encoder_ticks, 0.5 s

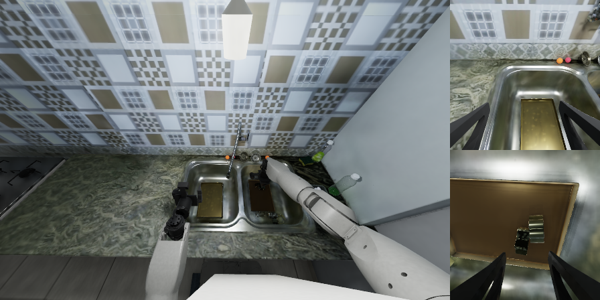R joints -40 -19 54 38 34 -11 68, 632 -223 -86, -12 2 -99, 99 2 -12, 54. L joints -30 3 2 -125 3 26 0, 454 237 193, 94 -1 -35, -1 -100 0, 89. Torso joints -100. Base. Camera 156 59 805, 67 0 -74, 1 -100 0
1589,1830,2665,2481,2437,1922,2826,54,1709,2083,2068,627,2086,2341,2051,89,-100,0,0,2048

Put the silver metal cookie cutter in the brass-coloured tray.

1685,1726,2657,2704,2431,1823,2833,34,1709,2083,2068,627,2086,2341,2051,89,-100,0,0,2049
